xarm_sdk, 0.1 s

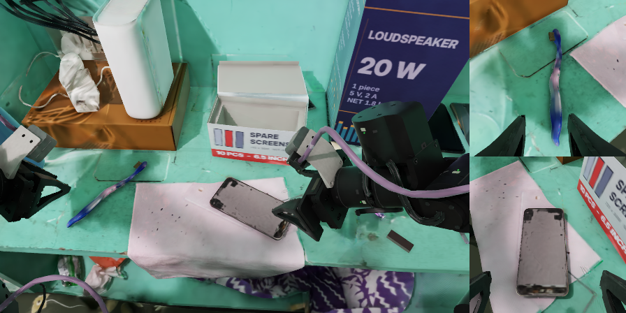R 205 -90 104, 38 66 -65, 87 -50 -1, 88. L 226 309 95, 54 -41 -74, -59 -81 2, 34. Camera -76 3 532, 64 0 -77, 0 -100 0
right.set_servo_cartesian([205.5, -89.8, 104.2, -179.6, -49.7, 59.7])
right.set_gripper_position(839)
left.set_servo_cartesian([226.5, 308.5, 94.8, 178.5, -42.5, -35.0])
left.set_gripper_position(324)

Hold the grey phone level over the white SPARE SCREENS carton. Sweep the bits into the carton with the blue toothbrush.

right.set_servo_cartesian([205.1, -92.4, 107.2, -179.4, -48.9, 60.1])
right.set_gripper_position(850)
left.set_servo_cartesian([229.2, 307.1, 105.4, 178.9, -44.9, -36.1])
left.set_gripper_position(327)
